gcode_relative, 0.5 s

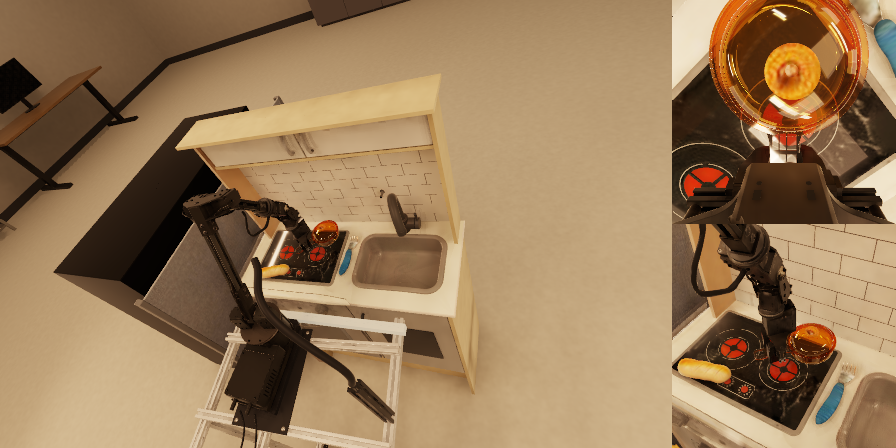R 285 44 118, -1 0 -100, -67 -74 1, 21. Camera -208 -498 837, 56 45 -70, 27 -89 -36

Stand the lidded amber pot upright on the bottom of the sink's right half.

G91 G1 X-2.5 Y-71.0 Z-2.9 A0.1 B0.0 C-13.9 S0.0
